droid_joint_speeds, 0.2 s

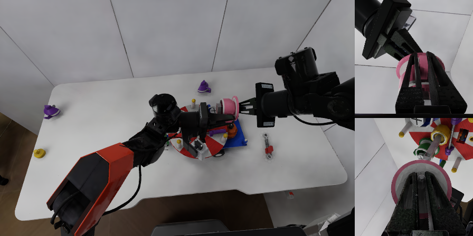R joints 22 101 -110 59 14 115, 339 -141 264, 46 42 -78, -88 6 -48, 7. L joints -40 119 -75 -49 -53 84, 306 -96 265, -7 -100 4, -8 -4 -100, 8. Camera 73 61 688, 51 -5 -86, -9 -100 0

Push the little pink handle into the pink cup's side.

[0.00, 0.00, 0.01, 0.00, 0.00, 0.00, 1.00, 0.00, 0.00, 0.00, 0.00, -0.02, 0.00, 1.00]
